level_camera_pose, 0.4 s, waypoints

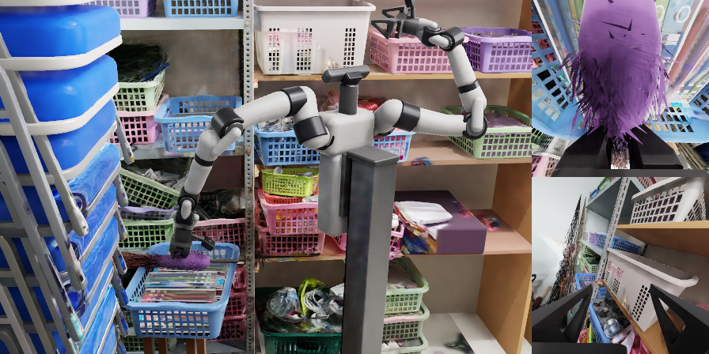R 380 146 1948, -85 -20 48, 52 -31 79, 89. L -293 916 1673, -20 98 0, 0 0 -100, 15. Base. Camera 1061, 0 34 94, 100 0 0
R595537737415480548552469579089 L427729668480598500500500400015 B500500500

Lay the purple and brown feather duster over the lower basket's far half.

R595537737415480549552469579089 L427729669480598500500500400000
